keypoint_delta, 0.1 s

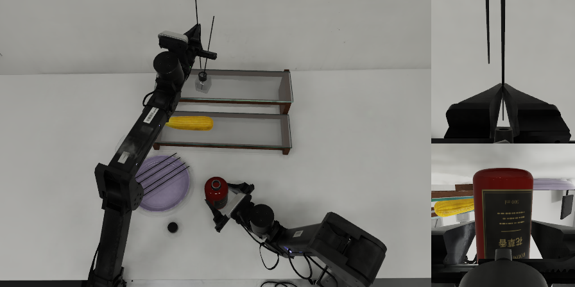R -15 840 275, -75 19 64, -65 0 -76, 69. L -61 553 666, 35 -22 91, -93 5 37, 2. Camera 906, -2 88 47, 100 2 0

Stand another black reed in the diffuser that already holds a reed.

R500500500474500469527500532 L501509499504500498496500501
